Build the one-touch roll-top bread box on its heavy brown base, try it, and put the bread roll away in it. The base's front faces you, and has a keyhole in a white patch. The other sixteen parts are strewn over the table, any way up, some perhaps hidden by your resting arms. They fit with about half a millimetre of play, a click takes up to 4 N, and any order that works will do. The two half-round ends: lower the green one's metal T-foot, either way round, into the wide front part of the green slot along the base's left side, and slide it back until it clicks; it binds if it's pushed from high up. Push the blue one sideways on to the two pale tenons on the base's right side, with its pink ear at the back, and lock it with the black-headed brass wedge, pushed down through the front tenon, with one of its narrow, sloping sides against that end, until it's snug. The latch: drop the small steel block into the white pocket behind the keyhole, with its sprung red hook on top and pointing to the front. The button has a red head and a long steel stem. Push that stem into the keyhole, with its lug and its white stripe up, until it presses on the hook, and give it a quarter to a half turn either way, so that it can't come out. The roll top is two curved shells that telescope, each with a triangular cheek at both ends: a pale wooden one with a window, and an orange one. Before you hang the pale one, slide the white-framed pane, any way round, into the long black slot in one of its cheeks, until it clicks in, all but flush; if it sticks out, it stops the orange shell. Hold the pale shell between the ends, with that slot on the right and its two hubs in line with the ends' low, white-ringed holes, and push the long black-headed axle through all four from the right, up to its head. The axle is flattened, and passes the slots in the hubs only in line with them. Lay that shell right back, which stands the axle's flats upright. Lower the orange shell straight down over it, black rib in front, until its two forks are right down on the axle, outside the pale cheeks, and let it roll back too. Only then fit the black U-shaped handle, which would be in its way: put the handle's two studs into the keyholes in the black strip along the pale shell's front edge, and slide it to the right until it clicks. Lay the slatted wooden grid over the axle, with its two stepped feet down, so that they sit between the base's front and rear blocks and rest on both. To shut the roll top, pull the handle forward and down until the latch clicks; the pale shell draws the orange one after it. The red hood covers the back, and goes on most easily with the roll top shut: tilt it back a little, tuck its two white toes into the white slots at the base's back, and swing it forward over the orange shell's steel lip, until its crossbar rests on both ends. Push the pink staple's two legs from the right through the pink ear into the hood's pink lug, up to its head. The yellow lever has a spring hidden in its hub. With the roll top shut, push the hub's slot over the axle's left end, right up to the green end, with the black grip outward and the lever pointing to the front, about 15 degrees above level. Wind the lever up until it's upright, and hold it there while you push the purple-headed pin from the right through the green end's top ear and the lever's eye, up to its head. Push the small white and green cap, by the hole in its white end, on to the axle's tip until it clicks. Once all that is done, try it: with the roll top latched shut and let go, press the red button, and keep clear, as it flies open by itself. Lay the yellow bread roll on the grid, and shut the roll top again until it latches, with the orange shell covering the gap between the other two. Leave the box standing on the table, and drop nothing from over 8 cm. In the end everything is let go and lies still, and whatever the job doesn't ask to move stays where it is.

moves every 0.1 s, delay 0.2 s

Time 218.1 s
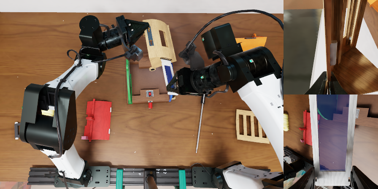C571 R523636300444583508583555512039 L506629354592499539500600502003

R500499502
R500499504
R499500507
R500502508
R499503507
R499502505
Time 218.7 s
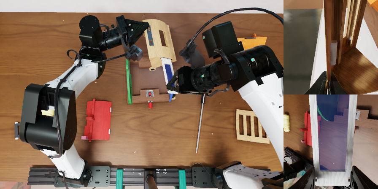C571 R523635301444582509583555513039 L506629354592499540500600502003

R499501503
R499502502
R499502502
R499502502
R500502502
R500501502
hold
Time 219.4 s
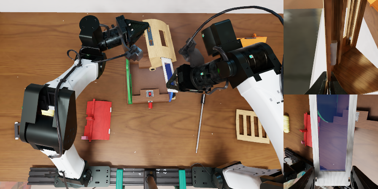C571 R523635302444583509583555512039 L506629354592499540500600502003

hold
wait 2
R499501505
R498501510
R499501509
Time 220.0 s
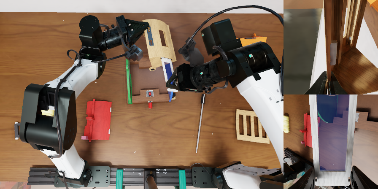C571 R523635303444583509583555512039 L506629354592499540500600502003

R499500508
R499500508
R499500509
R500500505
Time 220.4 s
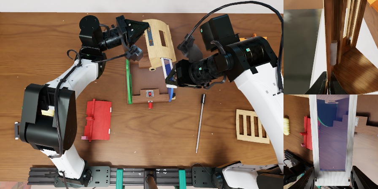C571 R522635306444583509583554512039 L506629354592499539500600502003

R500500504
R499499504
R499499506
R500500505499500501490
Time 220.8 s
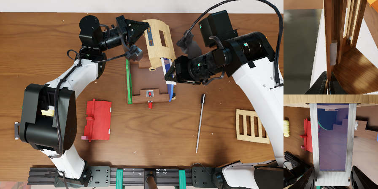C571 R522636309444583509583554513039 L506629354592499539500600502003

hold
hold
hold
hold
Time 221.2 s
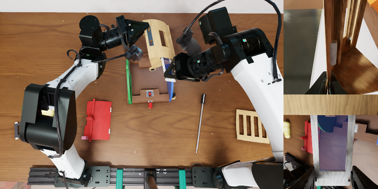C571 R522635311444582509583555513039 L506629354592499539500600502003

R500500499499500500520
R500500499500500500520
R500500499500500500513
hold
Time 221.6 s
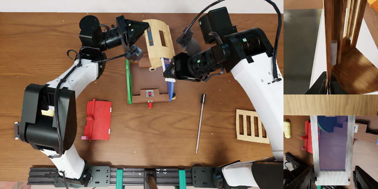C571 R522636311444582509582555513051 L506629354592499539500600501003

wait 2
R501499488
R501499479500499499500
R502499474
R501499479503502499500
R500502483506504500500
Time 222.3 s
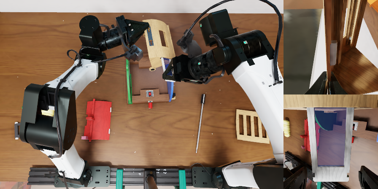C571 R522636309444582509582555512058 L506629354592499539500600501003

R499504487508507500500
R501505488508508499500
R502506488507509499500
R503508489507510499500
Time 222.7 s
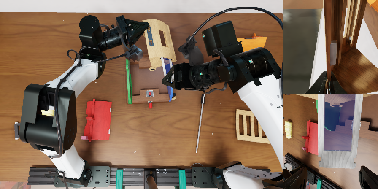C571 R521635305442580517581556516058 L506629354592499539500600501003

R503508490507510499500
R504508491508511499500
R504507493505509499460
R505508495501506498460
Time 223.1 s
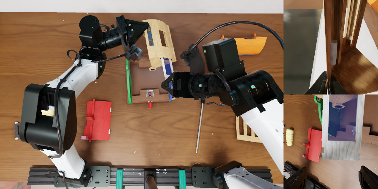C571 R521635302442576530581556516058 L506629354592499539500600501003

R504507498499505498463
R503507499499503498482
R503507498499503498500
R502507498500502498500
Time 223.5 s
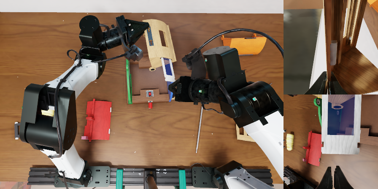C571 R521635301443574535582556514002 L506629354592499539500600501003

R502505498
hold
R501499503
R500499506
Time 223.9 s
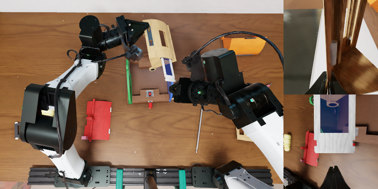C571 R522637301445576535583555513000 L506629354592499539500600501003

R500500509
R499500509
R499499508
R500497507
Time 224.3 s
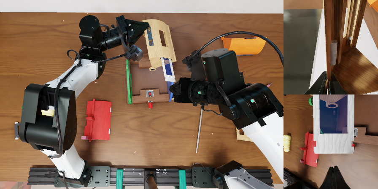C571 R522637301445575536583555513000 L506629354592499539500600501003

R500496507
R500496507
R500496507
R499495506
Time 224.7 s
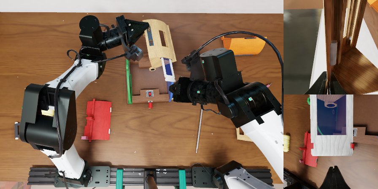C571 R522638302445576535583554512000 L506629354592499539500600501003

R499494504
R499496502
hold
hold
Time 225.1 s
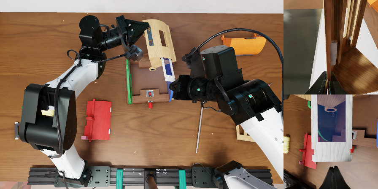C571 R522637303445576536583554513000 L506629354592499539500600501003

hold
R498499504
R498499508
R498500507
R498501506
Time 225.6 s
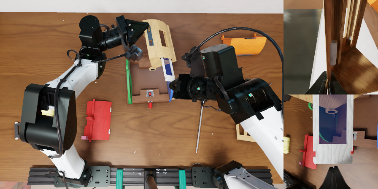C571 R522637304445576536583554513000 L506629354592499539500600501003

R498500507500501500500
R498499508
R499500508
R499500508
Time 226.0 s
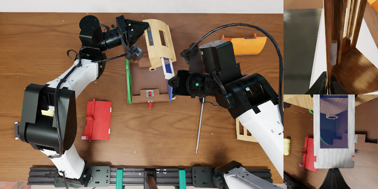C571 R521637307445576536583554513000 L506629354592499540500600501003

R499500509
R500500506
R500500503
hold
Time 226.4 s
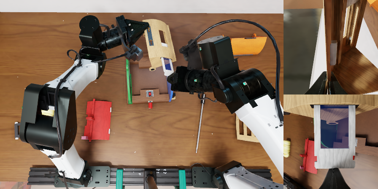C571 R520637309445576536583554512000 L506629354592499540500600501003

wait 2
R499500509
R498500517
R497501523
R497501522
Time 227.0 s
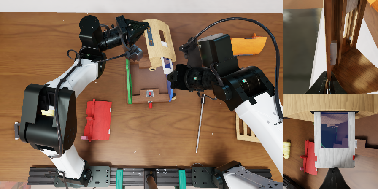C571 R520637311446576536583554512000 L506629354592499540500600501003

R497500515
R498499512
R498499510
R498500510
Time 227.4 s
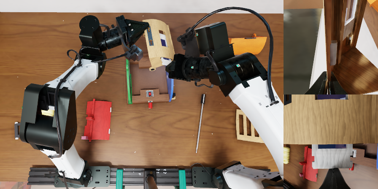C571 R519637318446576536583554511000 L506629354592499540500600501003

R498502507
R498501507
R499501507
R499501508
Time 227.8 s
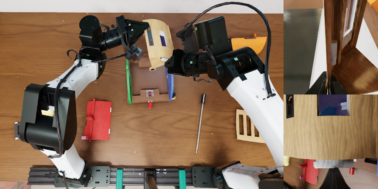C571 R519637322446576537583554512000 L506629354592499540500600501003

R500501509
R500501506
R501501503
hold
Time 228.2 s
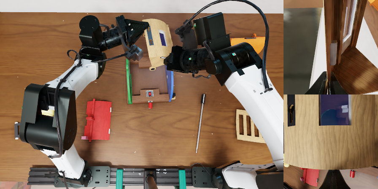C571 R518637324445575536583554512000 L506629354591499540500600501003

hold
hold
hold
hold
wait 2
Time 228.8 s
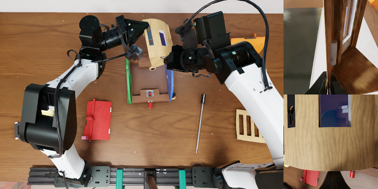C571 R518637325445575536583554512000 L506629354591499541500600502003

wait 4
R500501496
R500501493
R500501490
R499501489
R500501486
R500501484
R501501483
R501501485 L500499502
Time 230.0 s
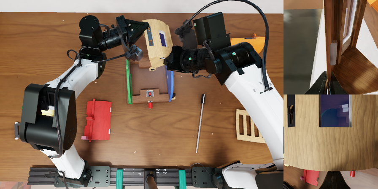C571 R518637324445576535583555513000 L506629354592499539500600502003

R501501487 L499499504
R500501488 L498499505500497499498
R500501488 L498499505500497500498
R500501489 L498500505500497500498
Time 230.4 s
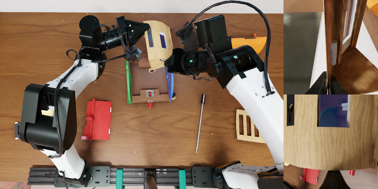C571 R519637322445575536583554513000 L506629353593499537500600501003

R499501488 L499500504
R499500491 L499500504
R498500494 L499500504
R499501497 L499500503
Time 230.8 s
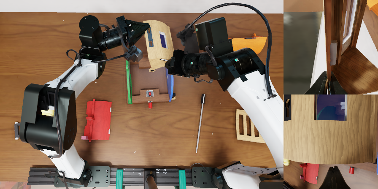C571 R519637321446576536583554512000 L506629353593499537501600501003

R499502499
hold
hold
hold
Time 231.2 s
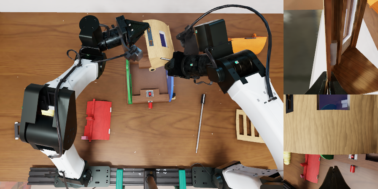C571 R519637320445576536583554512000 L506629354592499539501600501003

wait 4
R511490499498501498500
R522480498497502496500
R520474503500502496500
R526482514500504494500
R534500514495505490500
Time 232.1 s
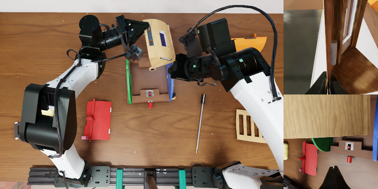C571 R521637316448580531585553507000 L506629354592499539500600502003

R532508516494505490500
R532516517493504489540
R532520515492504488540
R531520515493504489531
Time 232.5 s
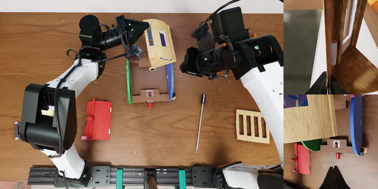C571 R531635318457586528589545499008 L506629354592499539500600502003

R532523514492503489509
R533525513491503489500
R533526512491503489500
R532529510490502489500 L504497502497497499498
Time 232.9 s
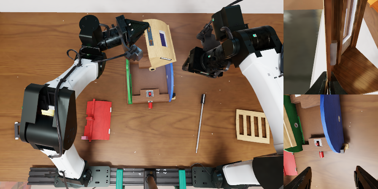C571 R540643320468593519593534490048 L506629354592499539500600502003

R532531508490502490500 L507493504494494499498
R533532507489502490500 L510488506493491498498
R532535504488502490500 L510483507493488498498
R531538500487501491500 L507479507493486497498
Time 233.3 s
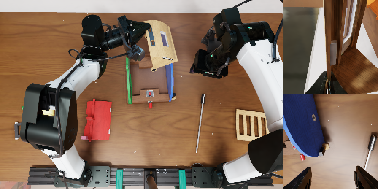C571 R549653321478597509596523483048 L508631355591502541499600496003

R530539498487500491500 L506475507494484497498
R523530497490500493500 L502471504498488497498
R521534493489500494500 L501471503499487497498
R521537490488500495500 L500475503497486497498
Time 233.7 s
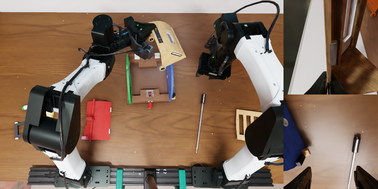C571 R558663321487599498597512479048 L512634357586509550499599483003

R524545487485500495500 L502477502495485497498
R518535492489500496500 L500476501498488497498
R514535491490500497500 L499475501497486497498
R512537489491499497500 L498477500495482498498
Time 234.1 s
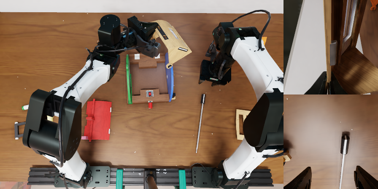C571 R562672318491599488597506478048 L514634358580514558500597476003

R511533489491500498500 L499475499497485497498
R508531488492499498500 L497475498498482498498
R505527492495499499500 L494478498496479499498
R504521493496499499500 L492481495495476500498
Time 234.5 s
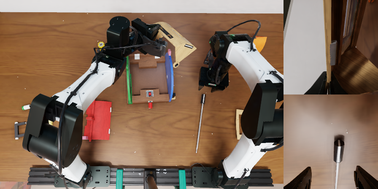C571 R564682315494598480597502478048 L515636358572522566501595467003

R504515494496499499500 L491480493496474500498
R503510496497499500500 L485479491497473501498
R503508498 L481479489498471502498
R503507498497500500500 L477477487500471503498
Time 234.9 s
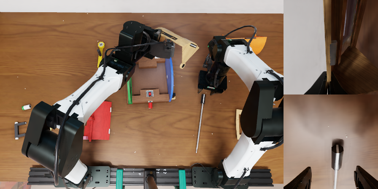C571 R565686314495597478598500478048 L516640355554536576502590456003

R503507498497500500500 L475476485502470503498
R503506499 L472474482504470504498
R503504500 L470473480505470505498
R502501501 L467472477507471506498
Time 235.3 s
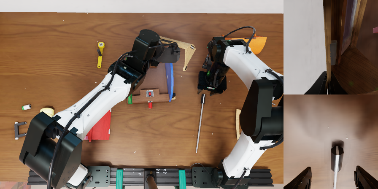C571 R565688313495597477598500478048 L513643349530547583503587450003

L466469476510471507498
L465467474512472507498
L466469475512474507498
L468472479511478505498
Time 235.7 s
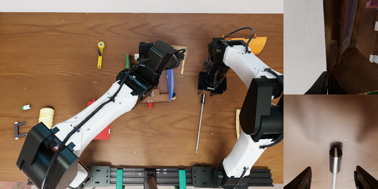C571 R566689313495597476598500478048 L508642343506549587503587451003

L471475482511481504498
L475477483511484503498
L478479483510487502498
L479483484508489502498
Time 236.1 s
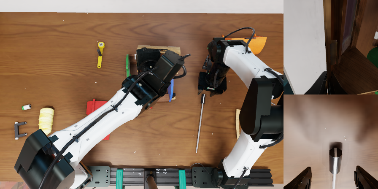C571 R566689313495597476598500478048 L501637336483541590501591458003

L481490488507491501498
L484497491506493501498
L486501493505494500498
L488501494504495500498
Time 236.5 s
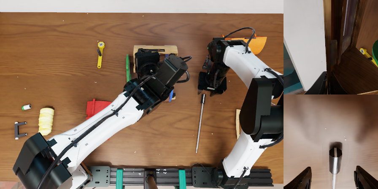C571 R566689313495597476598500478048 L499634333475536590500593463003

L490500494504496499498
L491499494503496499498
L492499494503497499498
L492498495503497499498
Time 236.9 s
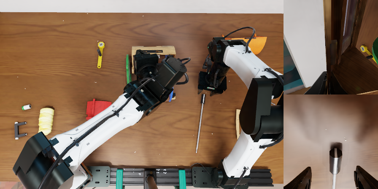C571 R566688313495597476598500478048 L497636333473534590500594465003

L492499495502497499498
L492498495502497499498
L492498495502497499498
L493498495502498499498
L495496496
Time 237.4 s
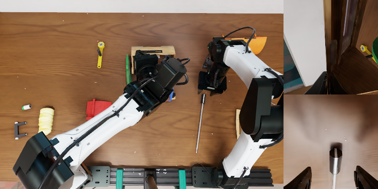C571 R566688313495597476598500478048 L496636333471533590500594465003

L498494498
L499495500
L500498500
hold
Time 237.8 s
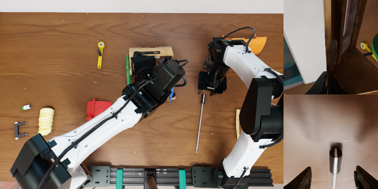C571 R566688313495597476598500478048 L495636332470532590501594467003

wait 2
R501502499500500499500
R502504499499500498500
R502506497499500497500
R502508496499500497500
R501509495
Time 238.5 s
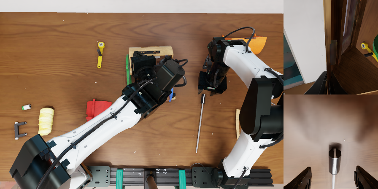C571 R566689313496597476598499478048 L495636332470532590502594467003

R500511491497500498500
R499514488496500499500
R498515487496500499500
R498512487496500499500
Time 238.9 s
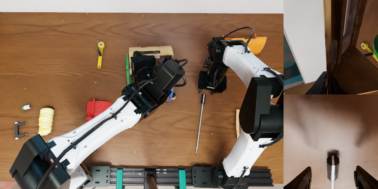C571 R567690315497598478598498478048 L495635332470532590502594467003

R498511487496500499500
R498512488497499500500
R497511488497499500500
R497509487496499500500
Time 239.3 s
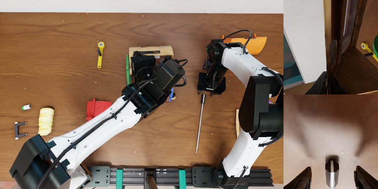C571 R567693314498598478597497477048 L495635332470532590502594467003

R497507488496499500500
R497506489496499500500
R497506489496499500500
R497505489497499500500
R498504491
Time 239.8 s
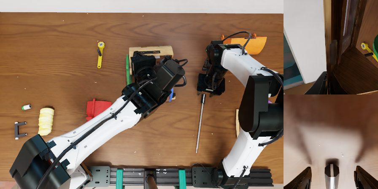C571 R567694314498597478597497477048 L495635332470532590502594467003

R498502495
hold
hold
hold
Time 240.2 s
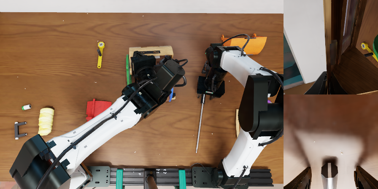C571 R567695311498597475597496478048 L495635332470532590502594467003

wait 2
R499500500500500500460
R499500500500500500460
R500499500500500500482
R501499500500501500493
R501499500500501500493
